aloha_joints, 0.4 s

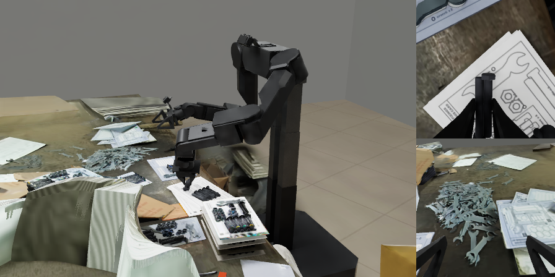R joints 8 13 -10 -110 -17 4 33, 419 -297 120, 94 1 -33, 0 -100 -3, 99. L joints 62 -38 -83 72 16 -70 -11, 421 204 36, -13 -32 -94, -92 40 0, 21. Camera 889 1755 808, -31 -89 -34, -94 34 0
[1.088, -0.666, -1.455, 1.253, 0.275, -1.219, -0.200, 0.21, 0.142, 0.220, -0.174, -1.922, -0.296, 0.076, 0.580, 0.99]

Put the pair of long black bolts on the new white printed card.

[1.092, -0.667, -1.461, 1.251, 0.276, -1.219, -0.196, 0.46, 0.142, 0.220, -0.174, -1.922, -0.296, 0.076, 0.580, 0.99]
